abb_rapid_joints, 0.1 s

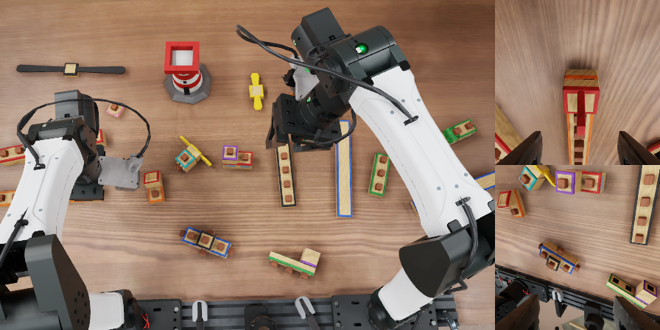R joints 25 103 106 -89 -24 25, 279 -50 234, -11 40 -91, -3 -92 -40, 48. L joints 7 90 59 -56 -14 96, 262 327 84, 0 26 -97, -100 -4 -1, 49. Camera 27 25 885, 31 -2 -95, -3 -100 1
T_ROB_R: MoveAbsJ [25.0,102.8,106.0,-89.4,-23.8,25.0], vmax, fine, tool0;
T_ROB_R: g_MoveTo 48.1;
T_ROB_L: MoveAbsJ [7.4,90.2,58.9,-56.4,-14.4,95.9], vmax, fine, tool0;
T_ROB_L: g_MoveTo 49.1;

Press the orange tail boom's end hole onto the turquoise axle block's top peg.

T_ROB_R: g_MoveTo 49.2;
T_ROB_L: MoveAbsJ [7.8,91.3,56.4,-53.1,-14.8,97.2], vmax, fine, tool0;
T_ROB_L: g_MoveTo 49.9;
